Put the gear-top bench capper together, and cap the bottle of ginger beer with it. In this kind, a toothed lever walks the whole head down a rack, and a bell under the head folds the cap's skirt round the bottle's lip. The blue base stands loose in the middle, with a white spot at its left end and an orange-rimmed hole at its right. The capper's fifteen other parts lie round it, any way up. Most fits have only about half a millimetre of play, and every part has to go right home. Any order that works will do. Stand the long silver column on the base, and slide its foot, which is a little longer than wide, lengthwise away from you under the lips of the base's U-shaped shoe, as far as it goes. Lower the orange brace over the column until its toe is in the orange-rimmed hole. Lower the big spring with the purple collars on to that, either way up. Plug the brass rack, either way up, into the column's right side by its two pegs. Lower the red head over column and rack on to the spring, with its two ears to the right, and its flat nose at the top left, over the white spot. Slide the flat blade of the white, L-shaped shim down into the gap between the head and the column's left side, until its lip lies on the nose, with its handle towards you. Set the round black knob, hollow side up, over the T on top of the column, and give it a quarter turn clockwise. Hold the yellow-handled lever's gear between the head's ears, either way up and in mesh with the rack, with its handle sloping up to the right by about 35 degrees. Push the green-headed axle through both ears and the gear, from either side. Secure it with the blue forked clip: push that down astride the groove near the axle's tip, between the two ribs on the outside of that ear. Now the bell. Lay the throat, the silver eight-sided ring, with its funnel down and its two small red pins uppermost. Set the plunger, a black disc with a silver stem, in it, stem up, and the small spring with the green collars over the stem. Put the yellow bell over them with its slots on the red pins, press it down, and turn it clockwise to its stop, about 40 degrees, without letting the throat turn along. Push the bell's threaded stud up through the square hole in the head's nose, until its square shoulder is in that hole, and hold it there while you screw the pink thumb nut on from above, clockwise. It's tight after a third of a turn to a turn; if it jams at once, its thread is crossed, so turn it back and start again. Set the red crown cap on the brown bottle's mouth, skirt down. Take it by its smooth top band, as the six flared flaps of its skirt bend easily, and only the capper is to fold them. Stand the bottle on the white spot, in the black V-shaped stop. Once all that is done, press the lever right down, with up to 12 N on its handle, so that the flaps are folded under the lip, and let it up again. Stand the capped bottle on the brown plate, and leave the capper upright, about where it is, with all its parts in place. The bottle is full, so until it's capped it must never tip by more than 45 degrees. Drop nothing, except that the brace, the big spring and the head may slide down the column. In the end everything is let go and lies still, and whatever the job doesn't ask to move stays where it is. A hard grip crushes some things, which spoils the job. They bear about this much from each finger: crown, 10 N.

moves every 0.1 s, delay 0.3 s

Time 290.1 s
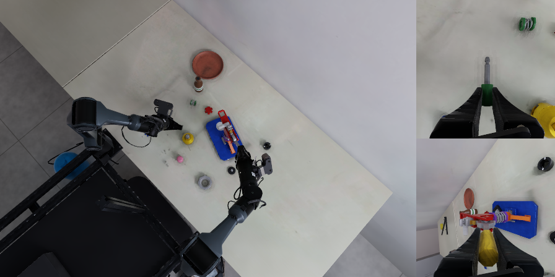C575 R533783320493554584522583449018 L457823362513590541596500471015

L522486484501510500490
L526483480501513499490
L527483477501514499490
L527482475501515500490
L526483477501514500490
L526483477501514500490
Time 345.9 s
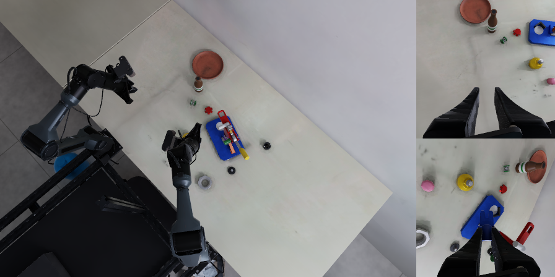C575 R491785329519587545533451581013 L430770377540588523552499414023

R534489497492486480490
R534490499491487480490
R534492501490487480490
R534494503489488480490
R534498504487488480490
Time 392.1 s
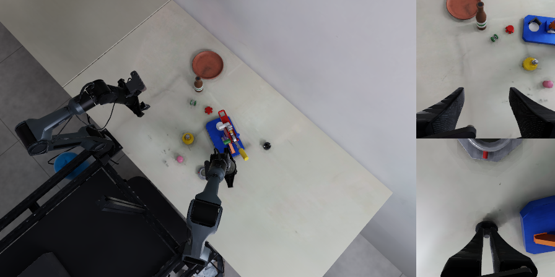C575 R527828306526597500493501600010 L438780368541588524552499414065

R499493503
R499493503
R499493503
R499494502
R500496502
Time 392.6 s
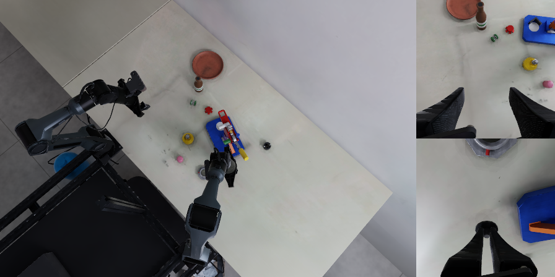C575 R527823306526597500493502600010 L438780368541588524552499414065

R500498501
hold
hold
hold
R489499490500497500492
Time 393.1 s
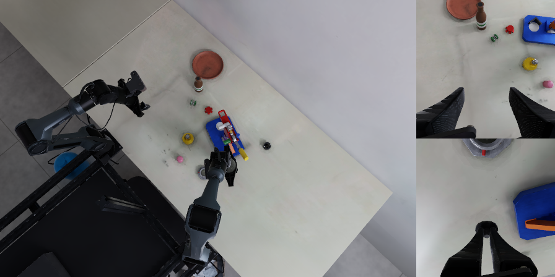C575 R527822307525597501493501600010 L438780368541588524552499414065

R477499480500493500492
R474501476500492500492
R468503478500489500492
R464502481501488500492
R467502484500488500492
R465502492500486499492
R462502499500484499492
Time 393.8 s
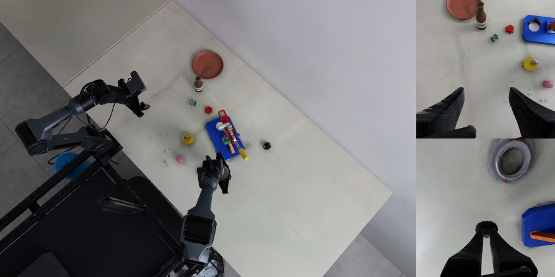C575 R518820299525597503485501599010 L438780368541588524552499414065

R468502501500486499492
R473502509500487499492
R479502515500489500492
R482502518500490500492
R483502518500491500492
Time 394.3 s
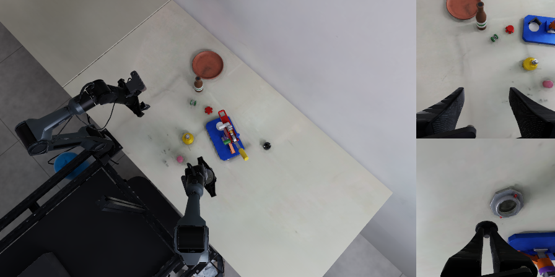C575 R503820297524597507466501594010 L438780368541588524552499414065

R486504513500493500492
R491509507499495500492
R495512503
R497514502
R497514502
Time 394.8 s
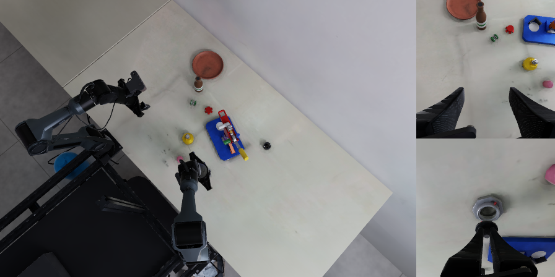C575 R498819303523597512455500590010 L438780368541588524552499414065

R497515501
R498515500
R499514498
R499511497
R500509497
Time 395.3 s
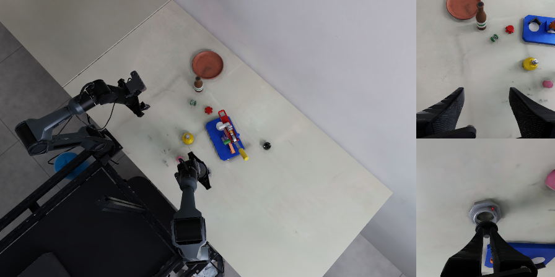C575 R497822304522597511454500589010 L438780368541588524552499414065

R500508497
R500508497
R500508497
R500506498
R499504499
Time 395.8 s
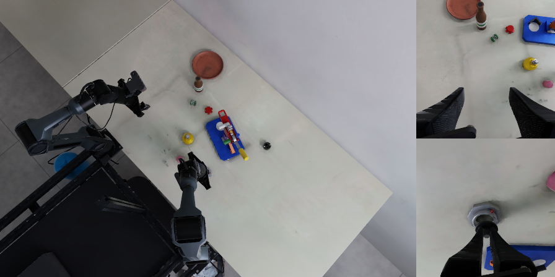C575 R497823304522597511454500589010 L438780368541588524552499414065

hold
hold
hold
hold
R501499500
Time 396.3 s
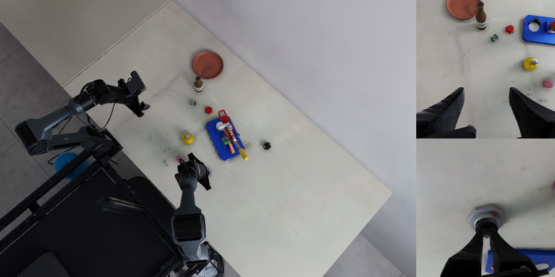C575 R497825303522597510454501589010 L438780368541588524552499414065

R502498500
R502501501
R501504501
R501506501
R501507501
R501505500
R501503500
R501502500
R501502500
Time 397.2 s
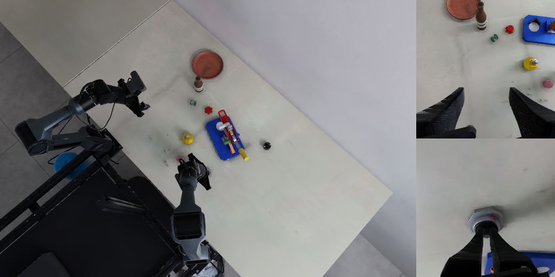C575 R497827304522597511453501588010 L438780368541588524552499414065

R501503499
R501503499
R501502499
R500502499
R500502500
R501502499
R501502499
hold
hold
R500502500500501500514
R500502499500501500511
R500501499500500500507
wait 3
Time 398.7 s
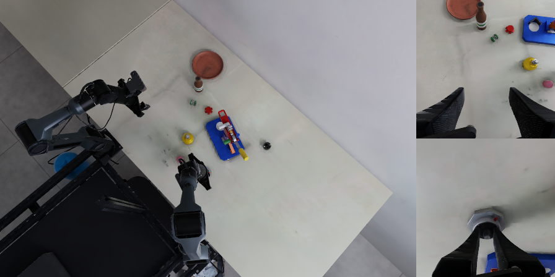C575 R497828304522597511454501589020 L438780368541588524552499414065

R498489498
R496479497
R494471497
R491466497
R491473500
R493482503
R495489504
R495491505
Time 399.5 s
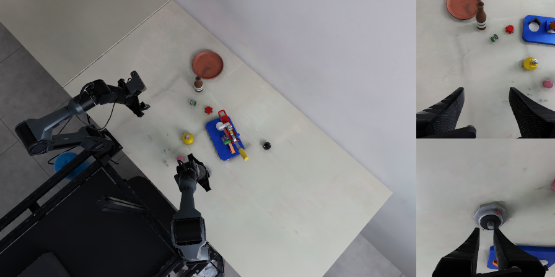C575 R496822302524597510454502589020 L438780368541588524552499414065

R495491505
R496490505
R497492504
R498495502
R498498501
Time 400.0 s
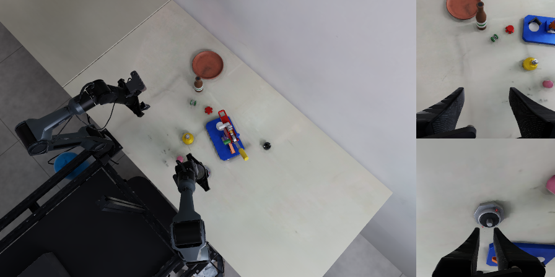C575 R496820302523597510454502589020 L438780368541588524552499414065

hold
hold
hold
hold
L511507506500506500500
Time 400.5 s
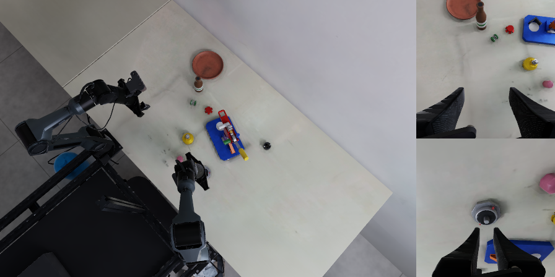C575 R495818303523597511454501589020 L438780368541588524552499414065

L522514512500513499500
L531519517501519498493
L535521518502520497493
L535522518502520497492
L535523518502519497495
L524515513502513497500
L523517513502513497500
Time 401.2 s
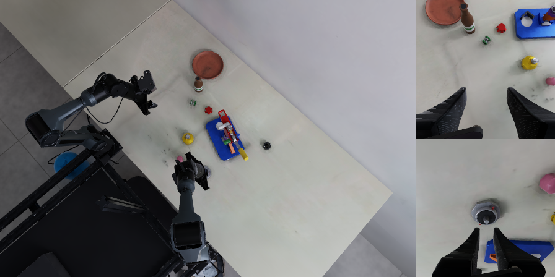C575 R495818303523597511454501589020 L447788372543589514533498406058

L525520514501513497500
L521517513502511497500
L522519513502512497494
L524523514502513497494
L521521513501512498500
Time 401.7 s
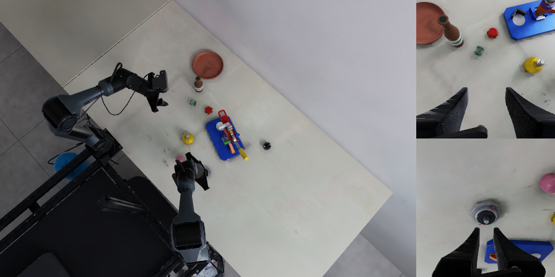C575 R495818303523597511454501589020 L458797377547588503512498401055

L521524513501512498500
L522525513501512498500
L522525513502512498500
L515517509502508498500
L512513508501506498500
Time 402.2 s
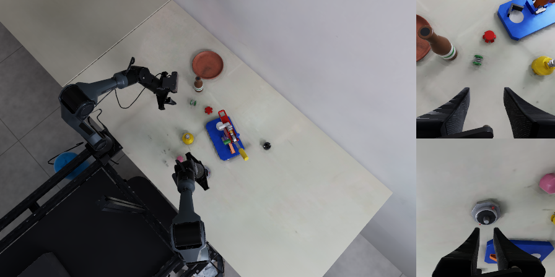C575 R495818303523597511454501589020 L467808382548588494494497400049

L511512507501506498500
L511512507501505499500
L509511506501505499500
L507509505500504499500
L506507504500503499500
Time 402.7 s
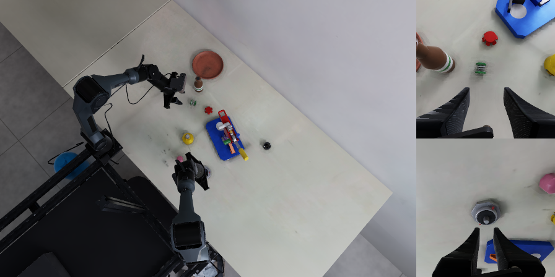C575 R495818303523597511454501589020 L473816385548587489481498402049

L506506503500503499500
L505505503
L505505503500502499500
L504504502
L503502501
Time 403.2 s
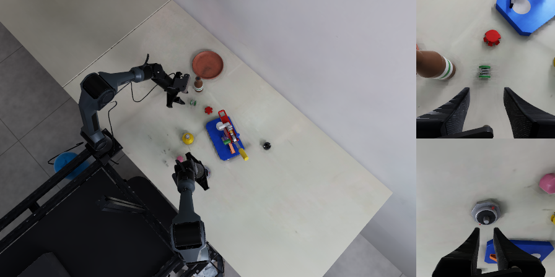C575 R495818303523597511454501589020 L475820387548587487476499403049

hold
hold
L501498501
hold
hold
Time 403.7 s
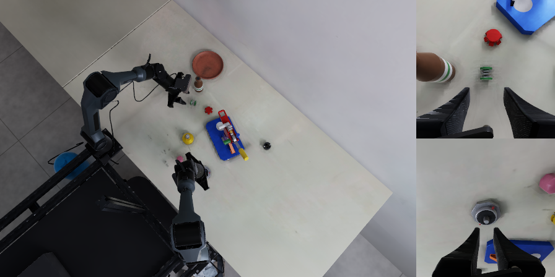C575 R495818303523597511454501589020 L476822387548587486474499403049

hold
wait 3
L505507499501500499487
L509513497500500499487
L511517496500500500494
L510518495
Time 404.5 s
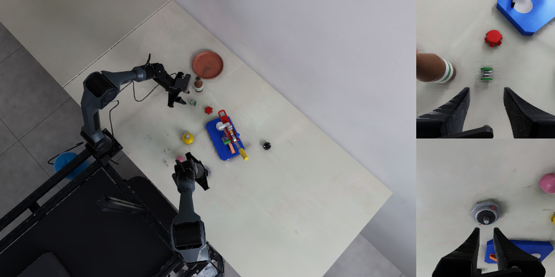C575 R495818303523597511454501589020 L477822387548586486474499403046

L509513495
L508510496
L507509496
L506508496
L506508496
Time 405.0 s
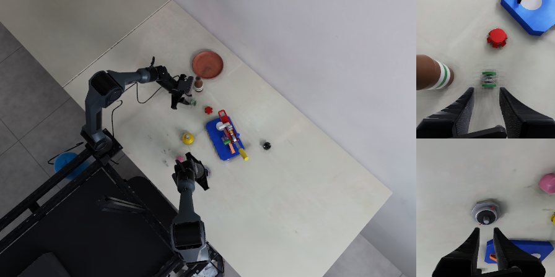C575 R495818303523597511454501589020 L480827387549586487476499403037

L506509496
L506508496
L504506496
L503504496
L502502496
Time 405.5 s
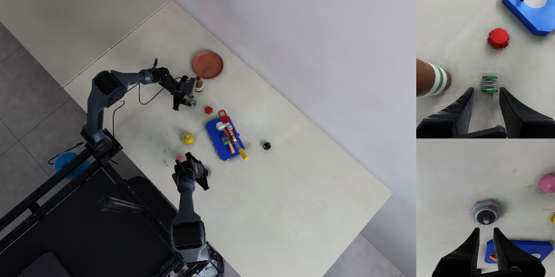C575 R495818303523597511454501589020 L481830387549586487476499403037

L502502496
L502502496
L502502496
L501502497
L500501499
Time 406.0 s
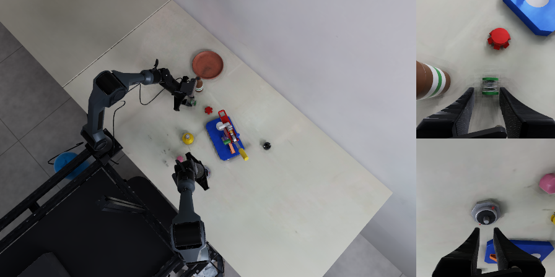C575 R495818303523597511454501589020 L482831387549586487476499403037

L500501499
hold
L500500500500500499463
L500500500500500499463
L499500500500500500479
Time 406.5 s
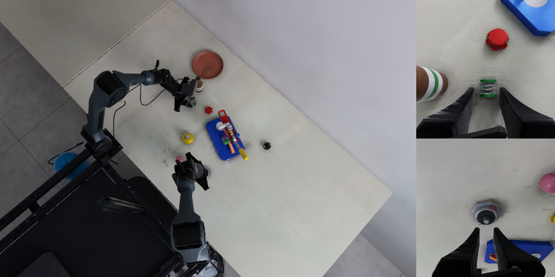C575 R495818303523597511454501589020 L482831386549586487475499403037

L498501500500499501480
L498501500500499501480
L498501500500500500480
L498496498
L498492498
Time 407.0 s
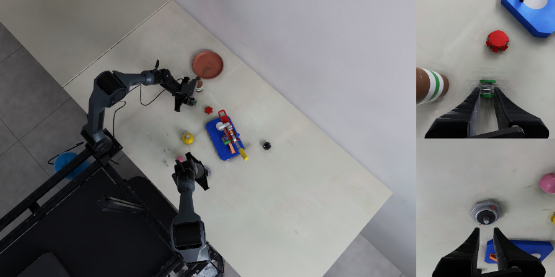C575 R495818303523597511454501589020 L483831386550586487475500403021

L498479498
L498467498
L499472498
L501482499
L501491500
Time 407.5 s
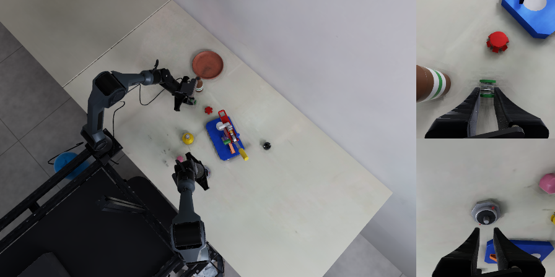C575 R495818303523597511454501589020 L482828386549586488476500403021

L501493500
L502493500
L501493500
L502494500
L501496501
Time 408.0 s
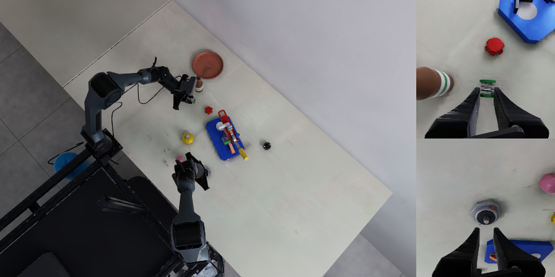C575 R495818303523597511454501589020 L482824386549586487475499403021

L501498501
hold
hold
hold
R504496497502508502500 L501495491506505501490
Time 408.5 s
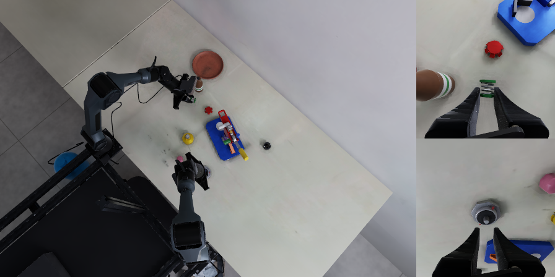C575 R495818303523597511454501589020 L482822386549586487475500403021

R507492493504515504500 L503490483512510502490
R510490490506521506500 L504488476516514502490
R512490487506524507500 L503490474517515502490
R513492484505524507500 L502492475518515502490
R512492484505524507500 L502492476518514502490
R512492485505524507500 L502493476519514502490
R512492485505524507500 L503493476519514502490
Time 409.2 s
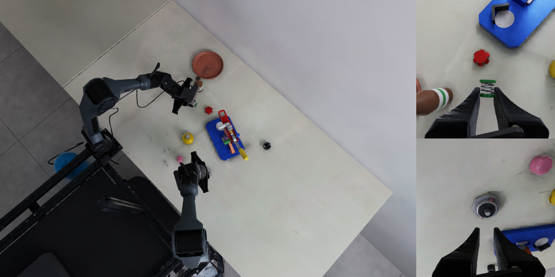C575 R497813302519597515473491596020 L484817378547588493459515410021

R512493485505524507500 L503494476518515502490
R511493484505524507500 L503494477518515502490
R511493484505524507500 L503494477518515501490
R511492484505525507500 L504495476519515501490
R511492485505525507500 L505495476519515501490
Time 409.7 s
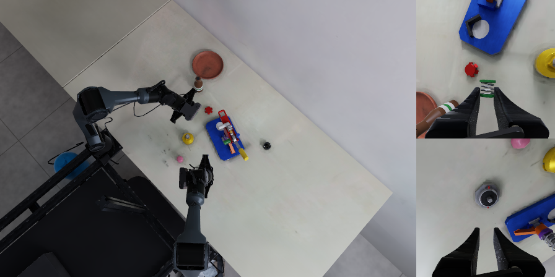C575 R502808298516597519507480598020 L486812367544590506439534428021

R511492485506524507500 L505496475518515501490
R511493485506524507500 L505496475518516501490
R511493486506524507500 L505497475518516501490
R511493486506524508500 L505498474518516501490
R511492486505524508500 L504499474517516501490
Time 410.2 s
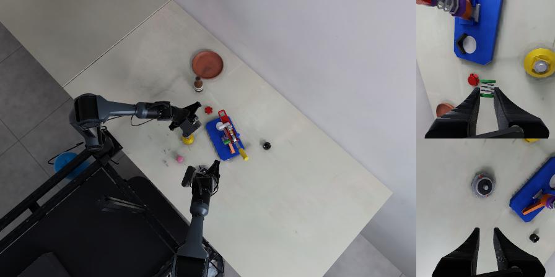C575 R506803293514596523540473588020 L487809357544588519425548454021

R511492486505524508500 L502500474517516502490
R511493486505524508500 L501501475518516503490
R510493486506524508500 L501502475518516503490
R510493486506524507500 L502503475518516503490
R510493486506524507500 L501506475518516503490
